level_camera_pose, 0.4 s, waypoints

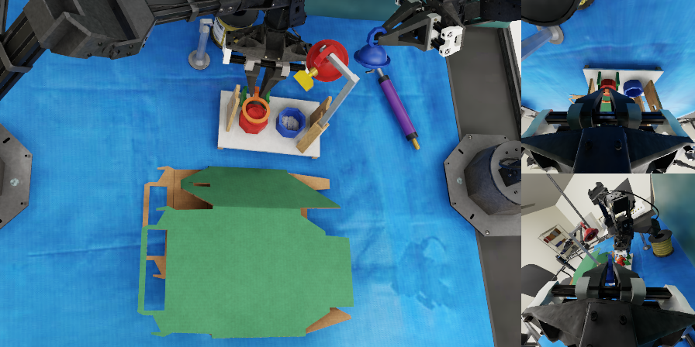R 359 687 476, -93 11 -35, -23 55 80, 6. L 170 816 422, -3 93 -35, 100 2 -2, 7. Camera 892, 20 93 30, 98 -21 0
R590672369407511465477555580006 L543704356497593465600502498007

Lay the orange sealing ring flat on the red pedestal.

R584681375411520459459502591000 L543703356499594465600501498000
